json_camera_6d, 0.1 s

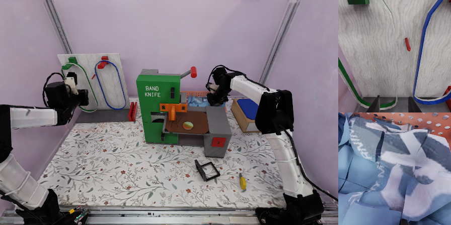R 243 -45 921, -12 40 91, 95 -20 22, 15. L -419 -101 783, -4 -49 87, 100 -2 3, 36. Camera 647, -1 -77 -64
{"right": {"position": [0.243, -0.045, 0.921], "rotation": [-0.271, -0.894, 0.357, 0.955, -0.204, 0.216], "gripper": 0.015}, "left": {"position": [-0.419, -0.101, 0.783], "rotation": [-0.004, -0.869, -0.494, 0.999, -0.022, 0.032], "gripper": 0.036}}

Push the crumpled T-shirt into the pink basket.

{"right": {"position": [0.243, -0.039, 0.906], "rotation": [-0.277, -0.885, 0.375, 0.952, -0.201, 0.229], "gripper": 0.015}, "left": {"position": [-0.419, -0.101, 0.783], "rotation": [-0.004, -0.869, -0.494, 0.999, -0.022, 0.032], "gripper": 0.036}}
